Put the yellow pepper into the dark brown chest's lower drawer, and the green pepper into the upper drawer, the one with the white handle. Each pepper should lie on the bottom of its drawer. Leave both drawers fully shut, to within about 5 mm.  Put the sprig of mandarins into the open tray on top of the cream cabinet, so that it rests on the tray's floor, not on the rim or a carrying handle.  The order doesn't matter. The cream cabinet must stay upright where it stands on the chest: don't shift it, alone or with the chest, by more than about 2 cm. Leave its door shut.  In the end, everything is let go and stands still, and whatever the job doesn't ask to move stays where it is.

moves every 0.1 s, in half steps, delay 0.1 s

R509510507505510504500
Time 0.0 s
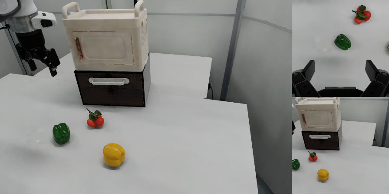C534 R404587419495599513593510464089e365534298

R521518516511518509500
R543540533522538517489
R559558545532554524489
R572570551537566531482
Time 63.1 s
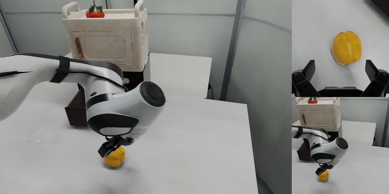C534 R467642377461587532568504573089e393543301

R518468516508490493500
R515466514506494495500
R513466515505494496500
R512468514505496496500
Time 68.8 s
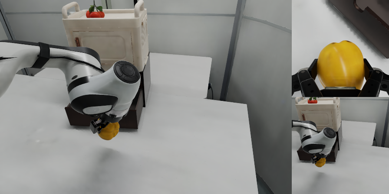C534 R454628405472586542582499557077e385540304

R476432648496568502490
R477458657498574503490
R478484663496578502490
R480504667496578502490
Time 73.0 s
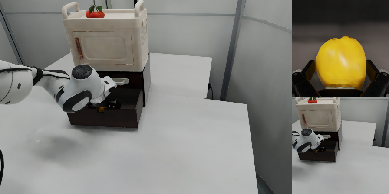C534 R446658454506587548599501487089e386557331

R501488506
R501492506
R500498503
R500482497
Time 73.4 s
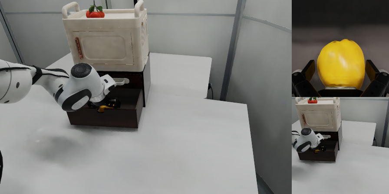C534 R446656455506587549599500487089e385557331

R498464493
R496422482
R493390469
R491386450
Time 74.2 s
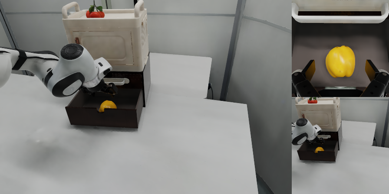C534 R445632449507583555599500487079e380546319

R484502397522500497491
R484506397522500494484
R483504401522500494493
R483504411522500494485
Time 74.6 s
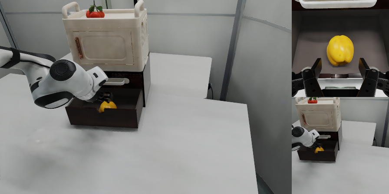C534 R443633435508573568599502486062e376539309

R486504421522500494492
R489512433518498493488
R493520444516498492495
R495540461511498496500
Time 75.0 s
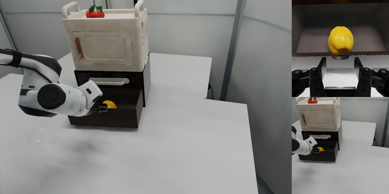C534 R442635426510566574599501486050e374537305

R497558475507498498500
R499578502
R503594525
R512578557
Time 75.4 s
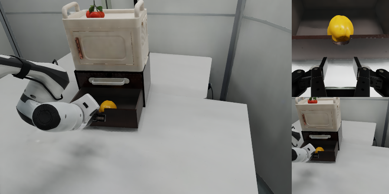C534 R440647422511565575599500486050e377539307

R521552584
R529526616
R532510636
R533508650
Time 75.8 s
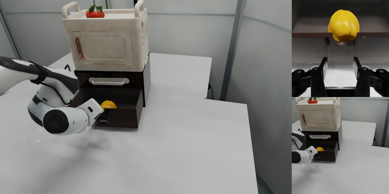C534 R441650433509564576599500488050e382543314

R535510658
R537510668
R539510672
R540512660
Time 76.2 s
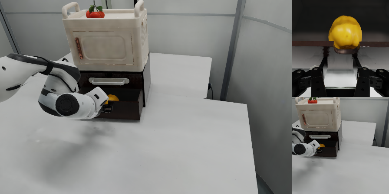C534 R443650452509565576599500489050e385552324

R539514649
R535514621
R532514596
R530514576
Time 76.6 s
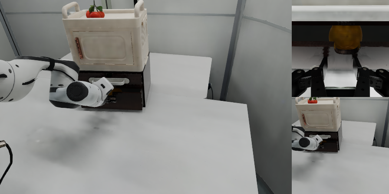C534 R445650469509564576599500488050e387561334

R527512564
R524510551
R520510543
R518510532
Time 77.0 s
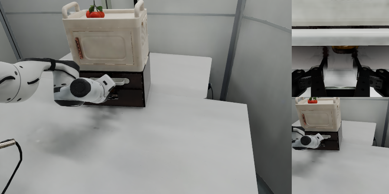C534 R447651475510564576599500487050e386566338

R516510525
R515510519
R512510517
R512510517
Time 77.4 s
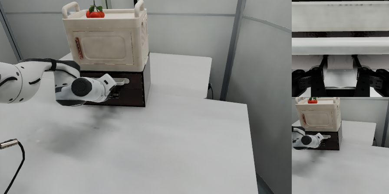C534 R448651476511564576599500486050e386567339

R511510516
R509510515
R506508515
R503504515
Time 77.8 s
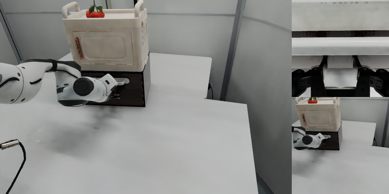C534 R449652476510565576599500487050e387568340

R502502514
R499500514
R499498514
R499498514
R499498514
R499498514
R499498514
R499500514
R499498514
R499498514
R497496500
R495494486
R491484453
R487474419
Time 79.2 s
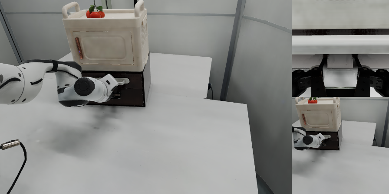C534 R449652476510565576599501486050e387567339

R481452387501500498521
R472430362498498499521
R465420359497496498533
R456420360497496498519
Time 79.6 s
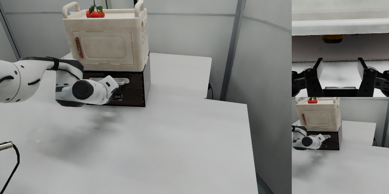C534 R451645466512563577599501484071e387560333

R451442381496494499518
R451462399496494499506
R456482423496494499505
R462494441496494499500
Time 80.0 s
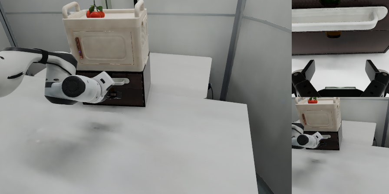C534 R449637456512563577599501484089e384551324

R467500452497494500500
R472500458
R474498462
R475496463
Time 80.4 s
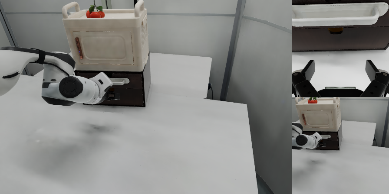C534 R448638454511564576599501485089e383549322

R478496466
R482500471
R486506479
R490510487
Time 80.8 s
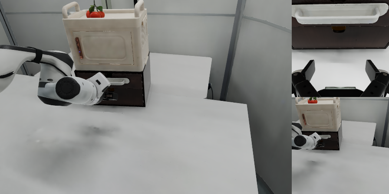C534 R446636450510564577599500487089e382547320

R495510496
R502508501
R505504504
R505500506
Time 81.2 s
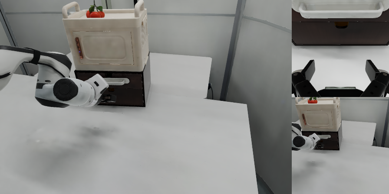C534 R444637449510564576599501487089e382546319

R505500506
R505500506
R505500506
R505500506
R505500506
R505500506
R505502506
R504504505
R503504502
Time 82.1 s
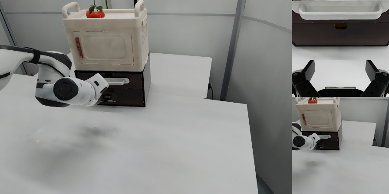C534 R445637449510564576599500487089e382546319

R503504502
hold
hold
hold
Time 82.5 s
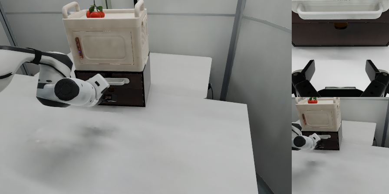C534 R445637450510564576599501487089e382546319

hold
hold
hold
hold
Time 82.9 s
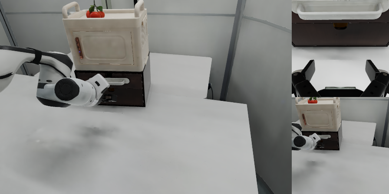C534 R445637450510564576599501487089e382546319

hold
hold
hold
hold
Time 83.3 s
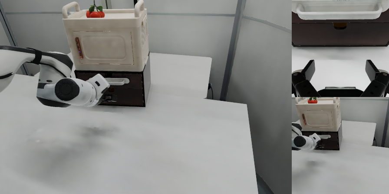C534 R445637450510564576599501487089e382546319

hold
hold
hold
hold
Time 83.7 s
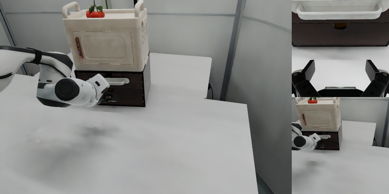C534 R445637450510564576599501487089e382546319

done
